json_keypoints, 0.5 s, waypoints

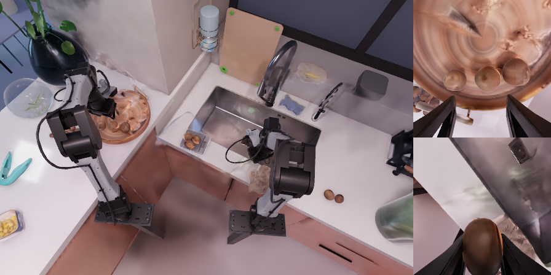R 282 -255 134, 15 11 -98, 48 -88 -2, 37. L 368 384 249, 5 2 -100, -15 -99 -3, 56. Camera -141 -50 1094, 46 1 -89, 7 -100 2
{"right": {"points": [263.7, -267.6, 251.9, 268.2, -229.6, 134.7, 295.8, -279.8, 133.4]}, "left": {"points": [361.8, 382.0, 368.7, 362.4, 347.0, 247.8, 374.0, 421.8, 249.9]}}

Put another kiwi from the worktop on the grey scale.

{"right": {"points": [274.9, -198.2, 260.0, 290.7, -160.4, 144.0, 317.5, -207.2, 145.0]}, "left": {"points": [359.9, 431.2, 353.1, 355.3, 394.8, 232.8, 367.9, 469.2, 233.4]}}
